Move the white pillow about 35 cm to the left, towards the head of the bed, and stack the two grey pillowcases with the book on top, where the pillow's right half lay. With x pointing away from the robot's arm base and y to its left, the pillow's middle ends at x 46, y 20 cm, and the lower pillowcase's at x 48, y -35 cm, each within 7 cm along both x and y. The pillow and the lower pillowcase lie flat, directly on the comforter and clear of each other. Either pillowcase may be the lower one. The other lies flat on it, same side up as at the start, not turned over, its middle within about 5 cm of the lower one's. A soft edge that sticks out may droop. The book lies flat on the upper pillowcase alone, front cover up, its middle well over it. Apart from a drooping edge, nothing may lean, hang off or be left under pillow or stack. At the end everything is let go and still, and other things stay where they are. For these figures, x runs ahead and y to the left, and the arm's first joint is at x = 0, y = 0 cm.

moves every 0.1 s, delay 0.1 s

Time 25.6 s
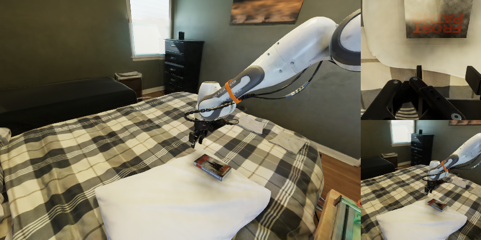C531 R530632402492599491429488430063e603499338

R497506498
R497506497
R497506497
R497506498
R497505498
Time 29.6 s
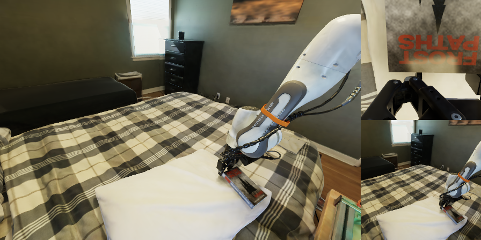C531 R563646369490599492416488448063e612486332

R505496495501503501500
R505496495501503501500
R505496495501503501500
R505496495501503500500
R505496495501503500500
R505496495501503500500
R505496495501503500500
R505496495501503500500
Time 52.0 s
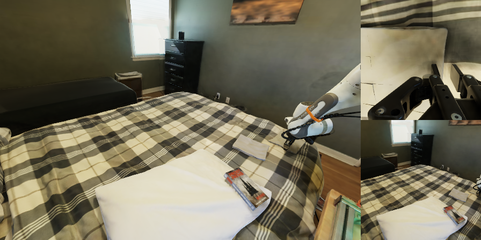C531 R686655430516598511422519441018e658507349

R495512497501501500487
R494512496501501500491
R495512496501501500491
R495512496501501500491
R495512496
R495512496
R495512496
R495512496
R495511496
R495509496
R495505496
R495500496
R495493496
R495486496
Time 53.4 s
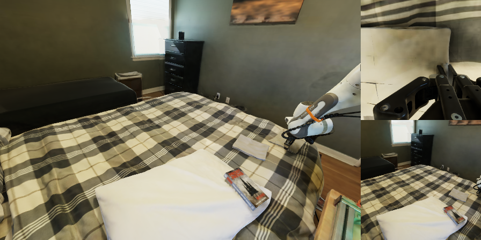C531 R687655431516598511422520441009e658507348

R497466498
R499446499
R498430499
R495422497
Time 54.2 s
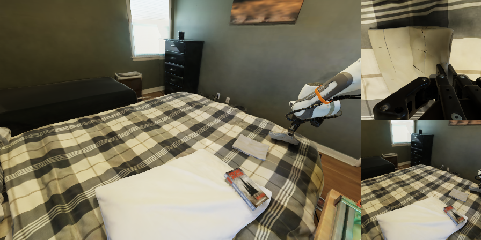C531 R685628437518598513422522441009e656493340

R449454502
R449458503
R459467500500503501491
R470475499500504501491
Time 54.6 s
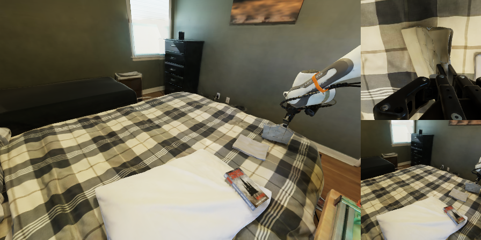C531 R671614440517598512424521438009e650486335

R482484496500504501491
R490490495500504501491
R494494494500504501491
R495495495500504501491
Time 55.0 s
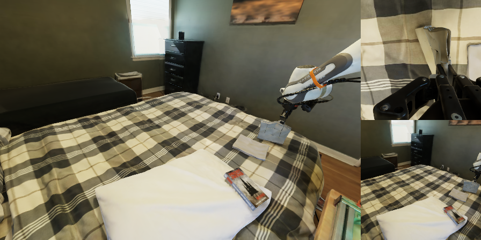C531 R668612441517598512424521438009e648485334

R495494495501504501491
R495494495501504501491
R495494496501504501491
R494494496501504501491
R494494496501504501491
R495494496501504501491
R495494496501504501491
R495494496501504501491
R494494496501504501491
R495494496501504501491
R495494495501503501491
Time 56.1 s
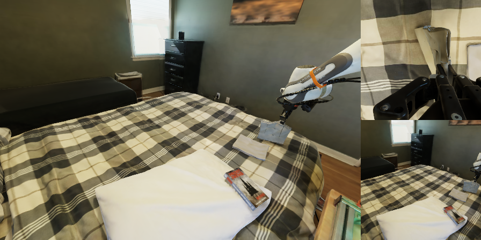C531 R668612441517598512423521439009e648484334

R495495495501503501491
R495495495500503501491
R496496495
R496496495
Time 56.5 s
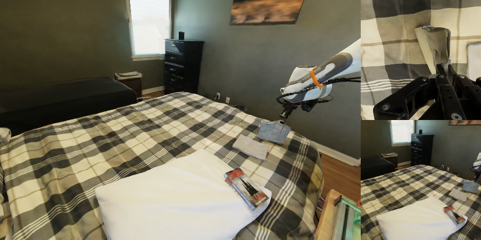C531 R668612441517598512423521440009e648484334

R496495495
R496495495
R496495495
R496495495
R496495495
R496496495
R497497496
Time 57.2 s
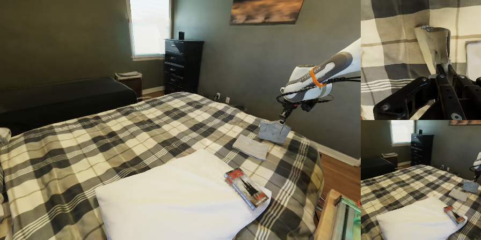C531 R667611440516598512422520441009e648484334

R499499496
R500500497
R501501497
R501501498
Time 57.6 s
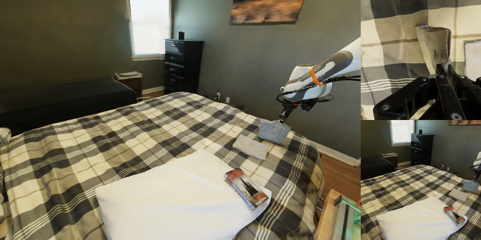C531 R666610440517598511422520441009e647483333

R500501498
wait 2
R494500497
R489499497
R474498494501499500491
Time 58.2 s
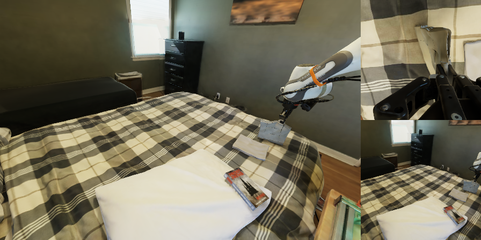C531 R665610440516598511422520441009e646483333

R461496492501498500491
R447496490501497500491
R439495488501497500491
R440501484501497499491
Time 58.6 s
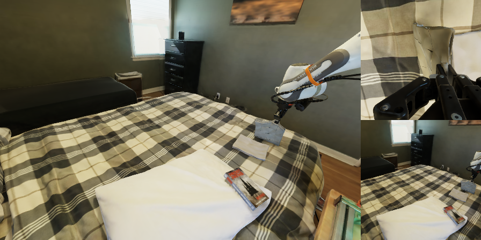C531 R654610438516598511422519440009e643482332

R444506480501497499491
R452516475
R458524473
R462531472
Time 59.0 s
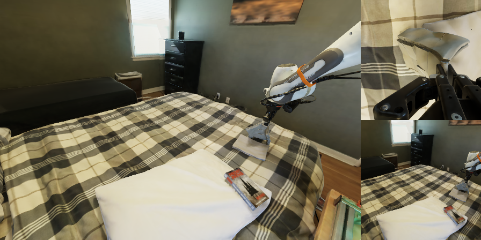C531 R635613430516598510423519439009e636480330

R464536472503499500491
R468537475503499500491
R471538478503498500491
R474539483503498500491
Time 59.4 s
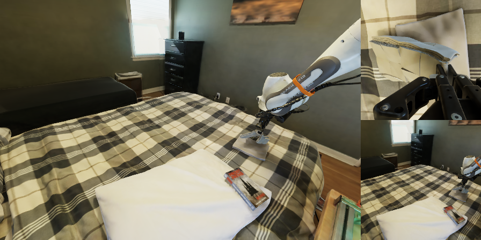C531 R625621422516598510423519439009e633480330

R475541486503498500491
R476542488503498501491
R476544488
R477542490
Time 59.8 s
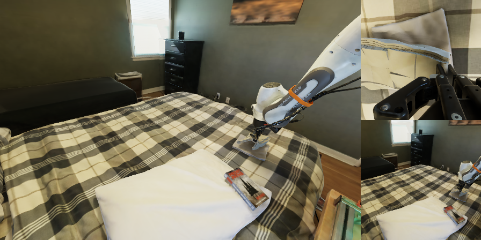C531 R617632414517598511423520439009e628483333

R479540491
R483533495
R487526497
R491518501
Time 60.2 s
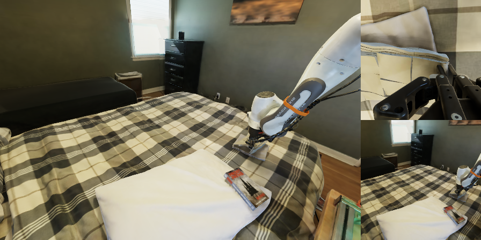C531 R613639411517598511423520439009e624486336

R494514503
R497512504501498501535
R497512504501498501535
R497512504501498501534
